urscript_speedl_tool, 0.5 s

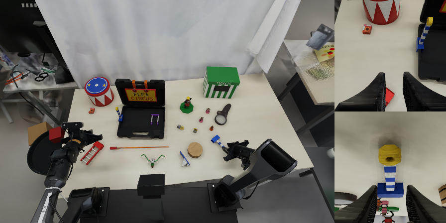R 325 905 352, -39 76 52, -81 -2 -59, 33. L -363 728 355, -7 68 73, 99 0 10, 21. Camera 950, 0 84 54, 100 0 0

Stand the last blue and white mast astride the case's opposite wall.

speedl(in_tool([0.001, 0.001, 0.036, 0.00, 0.00, 0.00]), a=5) # right
rq_move(173) # right
speedl(in_tool([0.000, 0.000, 0.000, 0.00, 0.00, 0.00]), a=5) # left
rq_move(199) # left
